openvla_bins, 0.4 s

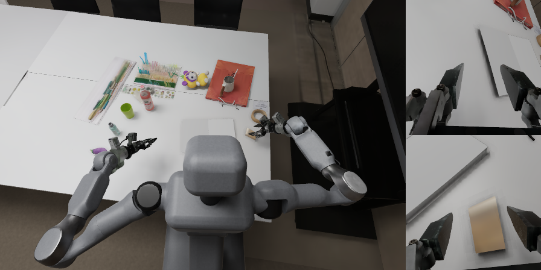R 306 -30 1303, -54 5 84, 59 -69 43, 67. L -278 23 1169, 52 -34 78, 82 -6 -57, 44. Camera 1206, 1 -46 -89

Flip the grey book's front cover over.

89 96 99 101 136 177 181 157 130 141 108 134 118 126
